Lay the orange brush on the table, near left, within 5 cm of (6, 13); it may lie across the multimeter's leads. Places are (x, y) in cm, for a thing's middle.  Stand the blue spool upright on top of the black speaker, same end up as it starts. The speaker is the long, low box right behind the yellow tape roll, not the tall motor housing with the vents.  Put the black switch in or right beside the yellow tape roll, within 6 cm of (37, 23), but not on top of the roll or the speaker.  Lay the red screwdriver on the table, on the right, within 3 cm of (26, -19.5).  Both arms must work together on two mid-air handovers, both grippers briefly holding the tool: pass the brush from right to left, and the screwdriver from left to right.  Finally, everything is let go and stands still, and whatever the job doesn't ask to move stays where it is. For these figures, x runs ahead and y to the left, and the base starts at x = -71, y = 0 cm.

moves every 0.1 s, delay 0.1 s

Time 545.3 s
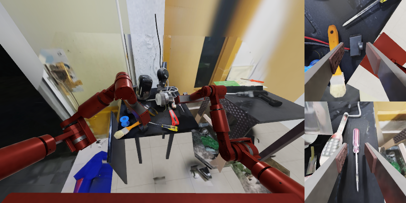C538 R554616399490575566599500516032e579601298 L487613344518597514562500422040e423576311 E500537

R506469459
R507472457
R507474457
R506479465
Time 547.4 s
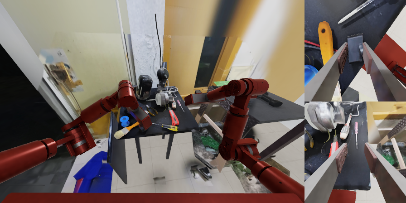C538 R558596370489574566599500516032e579600299 L488621344518597515563500423025e423580310 E500537

L500500500500500500476
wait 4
L500492500
L500483500
L499469501
L498458502
L483459511501505500490
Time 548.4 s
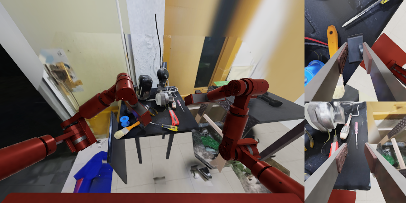C538 R558596370489574566599500516032e579600299 L488609344518597514563500423025e422573312 E500537

L468464518501510501490
L456479524501512501490
L451491528501514500490
L448496529500513500490
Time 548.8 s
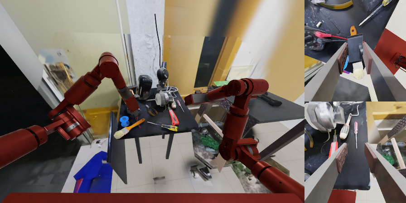C538 R558596370489574566599500516032e579600299 L473599352519597513549502413025e415565314 E500537

L448496528501513500490
L449495528501513500490e476494500
L450495527501513500490e483492500
L460497522500510500490
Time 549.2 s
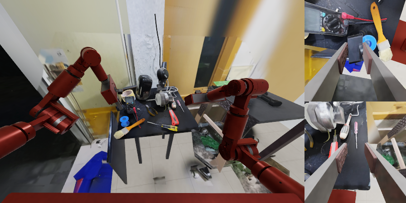C538 R558596370489574566599500516032e579600299 L449597366522597509526503403025e401561315 E500537

L469497517500507500490
L480497511501505500490
L489499506500503500490
L495500503e506502500
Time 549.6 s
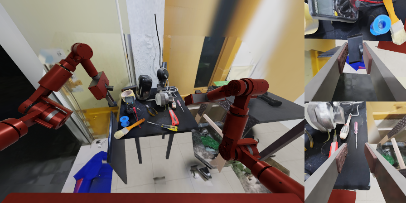C538 R558596370489574566599500516032e579600299 L439596371522597507519503402025e397557315 E500537

Le507505500
hold
hold
hold
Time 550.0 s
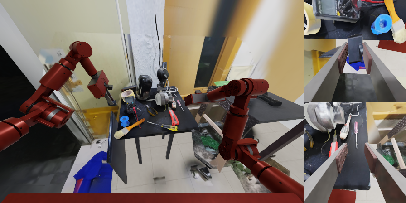C538 R558596370489574566599500516032e579600299 L438595372522597508518503402025e398557316 E500537

B506500500
B510499500
B515498500
B518497500
B518496500
B518496500
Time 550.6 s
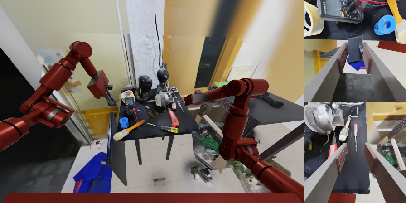C538 R557599373489574566599500516032e578604302 L437599375522597508518503402025e397561318 E500537

B518496500
B518496500
B518496500
B518495500
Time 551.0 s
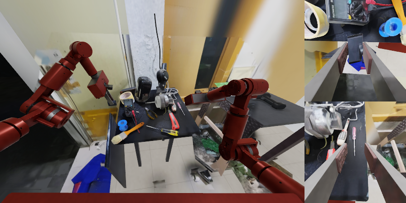C538 R560600374491574566599500514032e580604302 L440599378522597507516503401025e399561322 E500537

B518495500
B518495500
B518496500
B518496500
